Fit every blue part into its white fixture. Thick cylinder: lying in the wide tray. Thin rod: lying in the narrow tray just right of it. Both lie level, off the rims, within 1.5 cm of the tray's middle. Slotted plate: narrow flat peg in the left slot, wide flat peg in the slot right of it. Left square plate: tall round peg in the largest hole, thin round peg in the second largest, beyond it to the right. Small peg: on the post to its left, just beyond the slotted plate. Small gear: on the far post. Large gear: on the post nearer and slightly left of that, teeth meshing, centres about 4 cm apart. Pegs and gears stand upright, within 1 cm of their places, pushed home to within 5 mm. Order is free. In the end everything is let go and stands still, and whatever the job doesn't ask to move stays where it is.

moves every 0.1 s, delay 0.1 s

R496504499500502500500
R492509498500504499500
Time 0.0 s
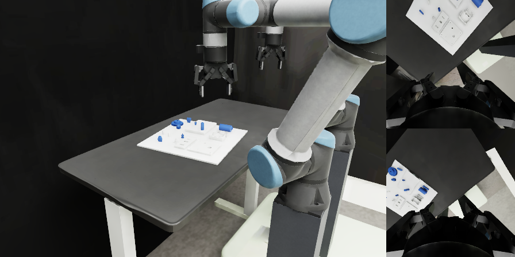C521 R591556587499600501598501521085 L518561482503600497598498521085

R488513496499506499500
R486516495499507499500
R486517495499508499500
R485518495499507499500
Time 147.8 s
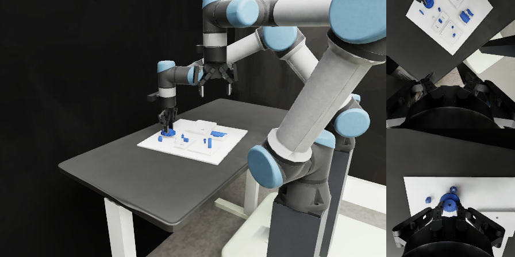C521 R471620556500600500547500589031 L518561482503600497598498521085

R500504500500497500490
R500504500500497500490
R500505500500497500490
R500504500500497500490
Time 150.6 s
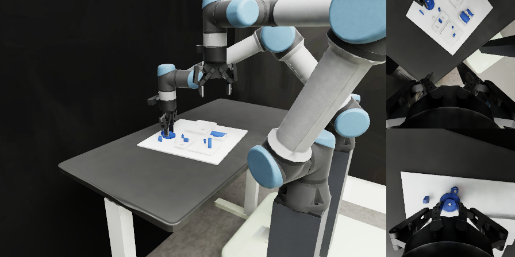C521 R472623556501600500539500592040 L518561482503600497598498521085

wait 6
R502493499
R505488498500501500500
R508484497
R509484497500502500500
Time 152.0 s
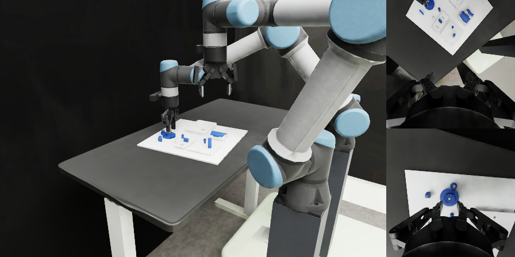C521 R475619555500600500540500592040 L518561482503600497598498521085

R518496495500502500500
R517496495
R515497496500502500500
R514497496
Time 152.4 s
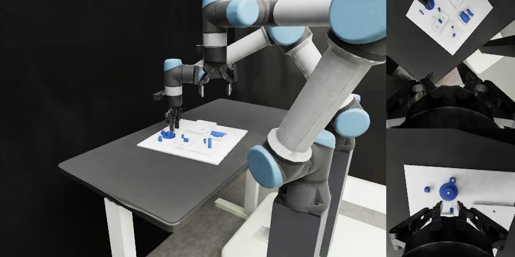C521 R479617554500600500542500591040 L518561482503600497598498521085

R512498497
R511499497500502500500
R510500497
R509500497
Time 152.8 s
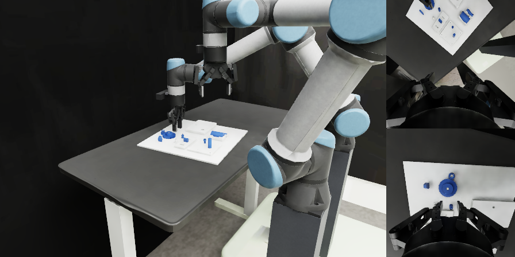C521 R482617553500600500543500590040 L518561482503600497598498521085

R508501497
R508501498500502500500
R507501498
R506501498
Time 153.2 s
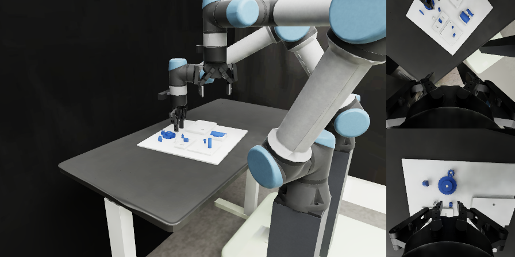C521 R484617553500600500544500590040 L518561482503600497598498521085

R506501498
R505501498
R505501499
R505501499500501500500
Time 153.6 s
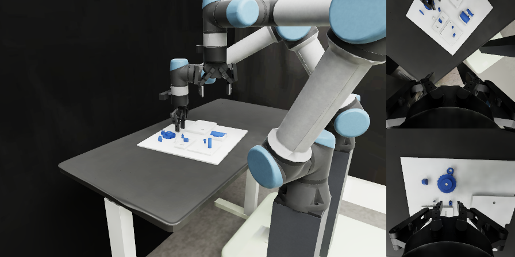C521 R485617552500600500544500590040 L518561482503600497598498521085

R505501499
R504501499
R504501499
R504501498500501499500
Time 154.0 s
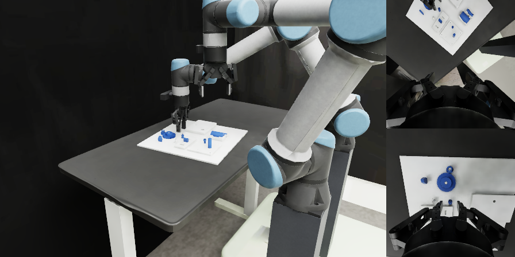C521 R486617552500600500545500589040 L518561482503600497598498521085

R504501498
R505501498
R505501498500501500500
R504501499
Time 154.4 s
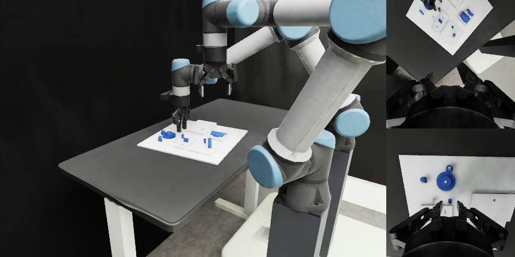C521 R487617552500600500546500589040 L518561482503600497598498521085

R503501499
R502501499
hold
hold
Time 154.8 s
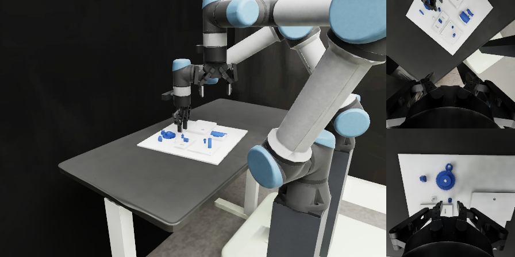C521 R488617552500600500546500589040 L518561482503600497598498521085

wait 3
R500503500500500500495
R500505500500500500495
R500507500500500500495
R500509500
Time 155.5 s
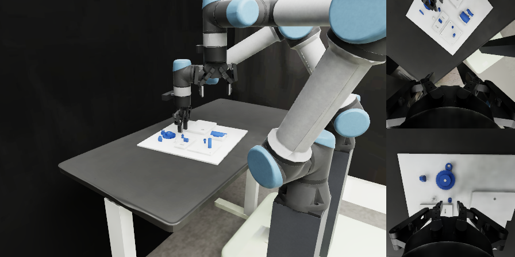C521 R488618552500600500546500589038 L518561482503600497598498521085

R500511500
R500511500
R500511500
R500511500
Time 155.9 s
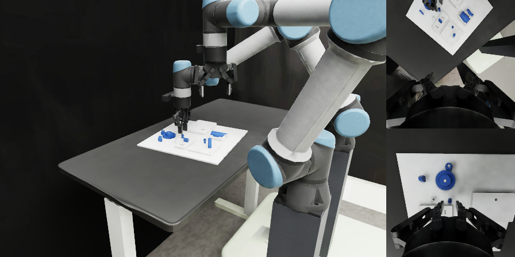C521 R488619552499600500546500589035 L518561482503600497598498521085

R500510500
R500509500
R500509500
R501509500
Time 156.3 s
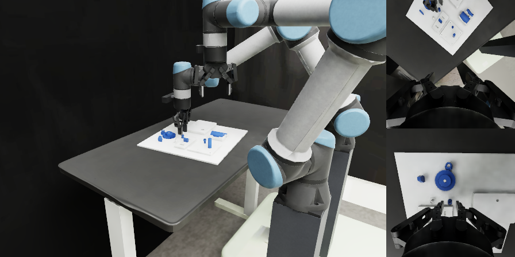C521 R488620552499600500546500589035 L518561482503600497598498521085

R501508500
R501507500
R501506500
R500506500
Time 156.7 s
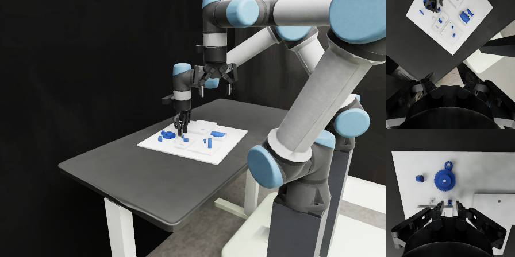C521 R488622552499600500546500589035 L518561482503600497598498521085

R500506500
R500506500
R501506500
R501506500
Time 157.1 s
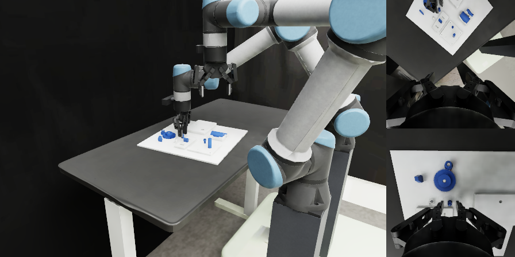C521 R488623552499600500546500589035 L518561482503600497598498521085

R501505500
R501504500
R500503500
R500503500
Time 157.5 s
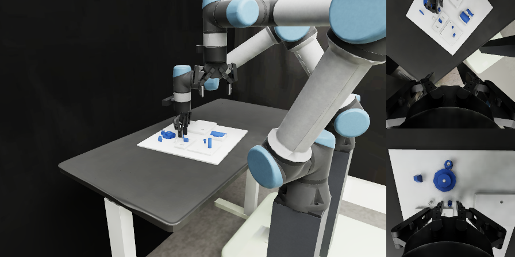C521 R488624552499600500546500589035 L518561482503600497598498521085

R500502500
hold
hold
hold
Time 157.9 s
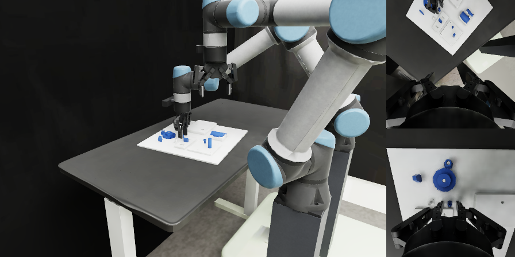C521 R488625552500600500546500589035 L518561482503600497598498521085

hold
hold
R500499500500500500465
R500499500500500500465
R500500500500500500465
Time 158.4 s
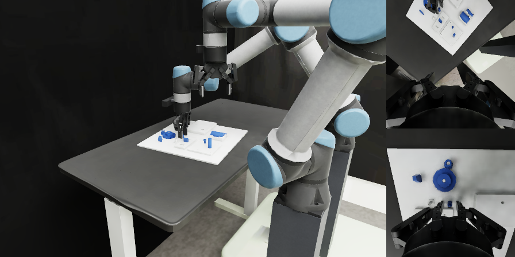C521 R488625552500600500546500589035 L518561482503600497598498521085

hold
R500500500500500500476
R500500500500500500489
R500500500500500500488
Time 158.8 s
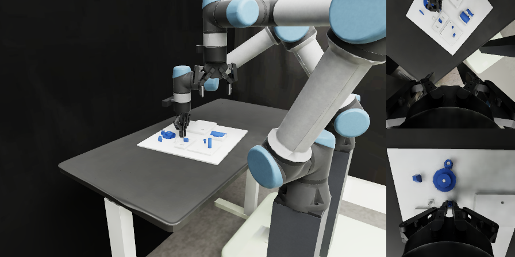C521 R488625552500600500546500589011 L518561482503600497598498521085

R500500500500500500488
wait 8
R499494498
R498488496
R497483494
R497481494
R495483490
R493487488
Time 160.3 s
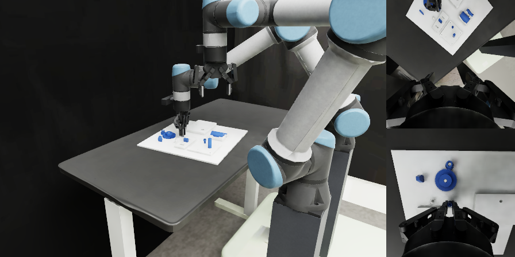C521 R487622551500600500546500589011 L518561482503600497598498521085

R492489485
R491491485
R491493485
R492495486
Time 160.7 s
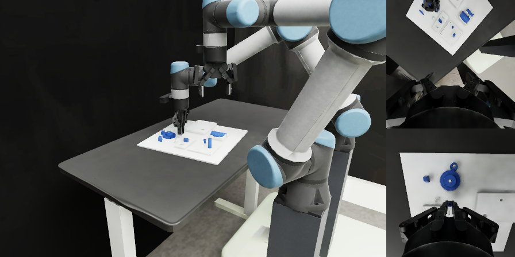C521 R485619548500600500546500589011 L518561482503600497598498521085

R493496487
R494497487
R495498489
R496500490
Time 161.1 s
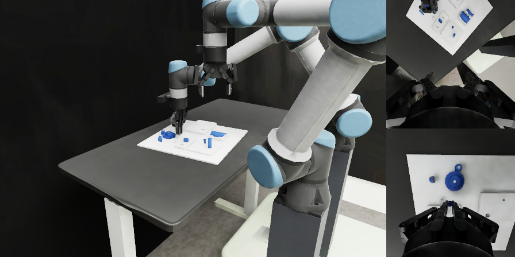C521 R484618545500600500546500589011 L518561482503600497598498521085

R496501491
R496502492
R497503492
R497503493
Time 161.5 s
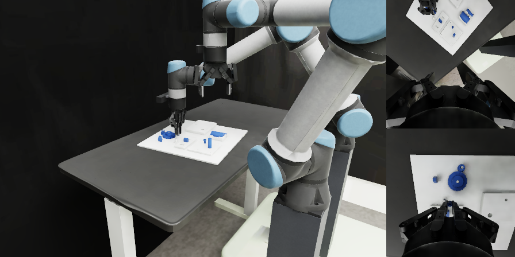C521 R483618543500600500546500589011 L518561482503600497598498521085

R497503493
R497503493
R498503494
R498502494
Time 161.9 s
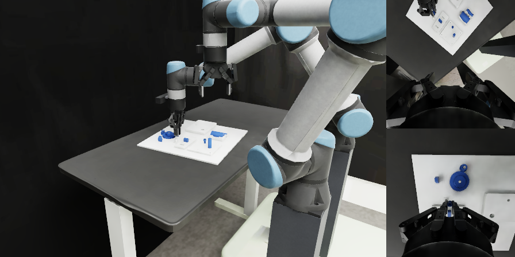C521 R482618542500600500546500589011 L518561482503600497598498521085

R498502495
R498502495
R498502495
R498502495
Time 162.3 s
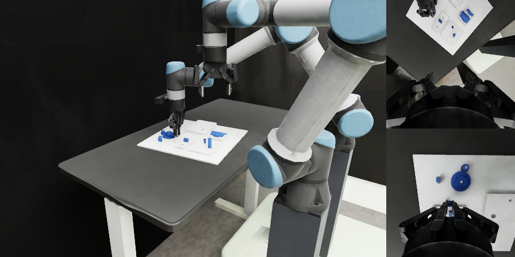C521 R481619541500600500546500589011 L518561482503600497598498521085

R498503494
R498503494
R498503494
R498502495
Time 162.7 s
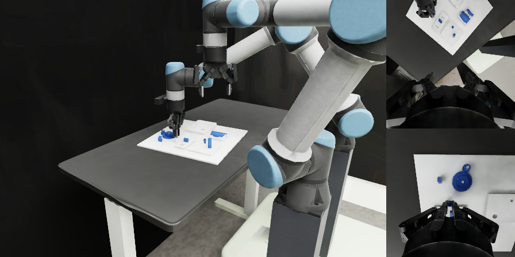C521 R481619540500600500546500589011 L518561482503600497598498521085

R499502496
R499501497
R500501497
R500501498
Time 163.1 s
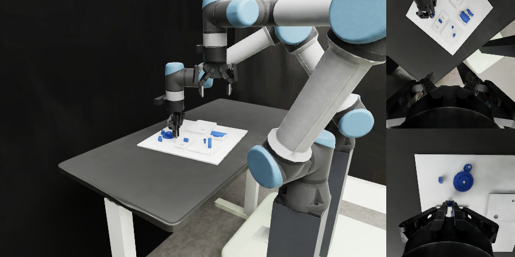C521 R481619540500600500546500589011 L518561482503600497598498521085

R500501498
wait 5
R501501500
hold
R502502500
R502502500
R502502500
R501502500
R501503500
R500503500
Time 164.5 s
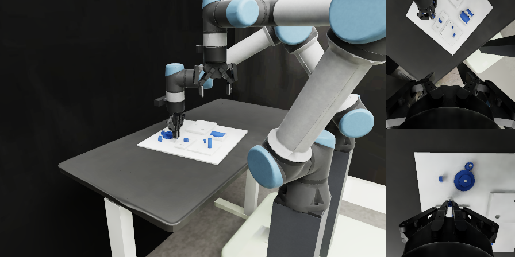C521 R481620539500600500546500589011 L518561482503600497598498521085

R500503500
R500503500
R500504500
R500505500
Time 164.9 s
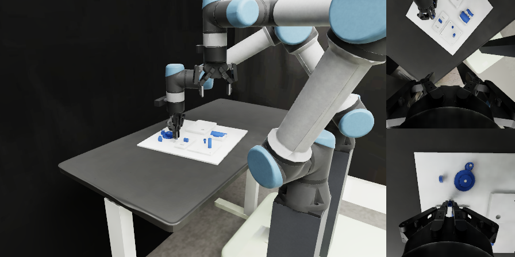C521 R481620539500600500546500589011 L518561482503600497598498521085

R500505500
R500504500
R501504500
R501503500
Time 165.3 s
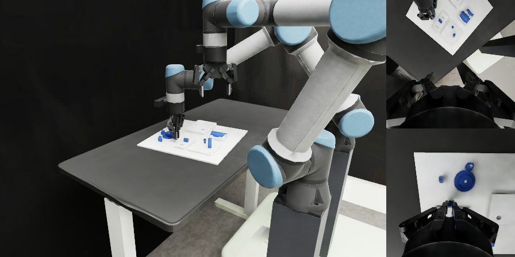C521 R481621539499600500546500589011 L518561482503600497598498521085

R501502500
hold
hold
hold
R501500500500500499518
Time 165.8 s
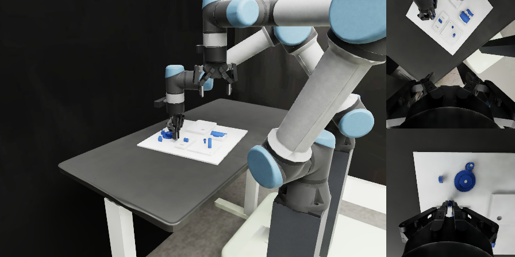C521 R481622539500600500546500589011 L518561482503600497598498521085

R501500500500500499518
R501500500500500499518
R501500500500500499518
R500500500500500500515
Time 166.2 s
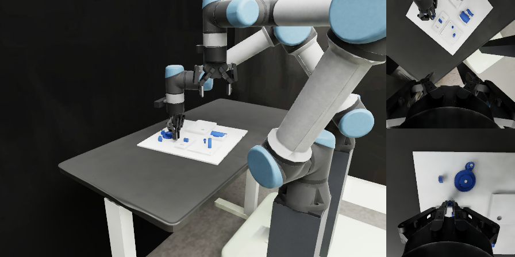C521 R481622539500600500546500589029 L518561482503600497598498521085

hold
R499498500
R499498500
R499498500
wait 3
R498493500
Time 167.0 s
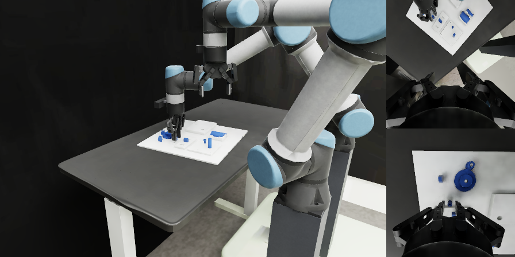C521 R481622539500600500546500589030 L518561482503600497598498521085

R497487500
R496482501
R495478501
R495480501
R491484501
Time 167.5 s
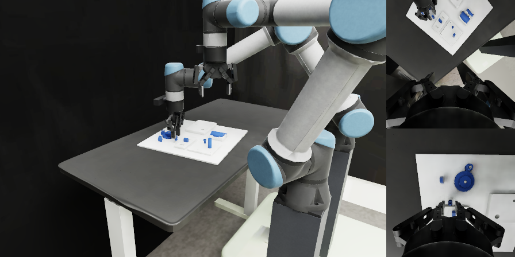C521 R480619539500600500546500589030 L518561482503600497598498521085

R486489502
R481492503
R479496503
R479498503
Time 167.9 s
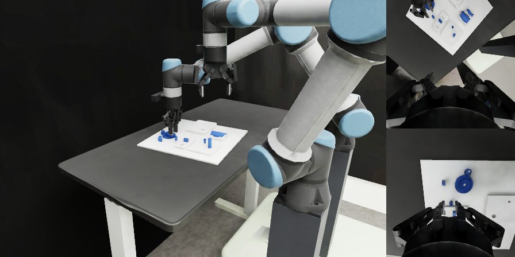C521 R477615540499600500546500589030 L518561482503600497598498521085

R480500503
R482501502
R483501502
R485502502
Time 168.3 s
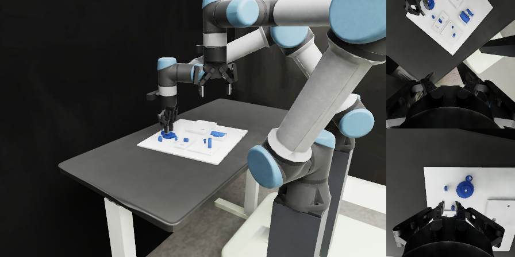C521 R472614540499600500546500589030 L518561482503600497598498521085

R489502502
R490503501
R491504501
R491505501
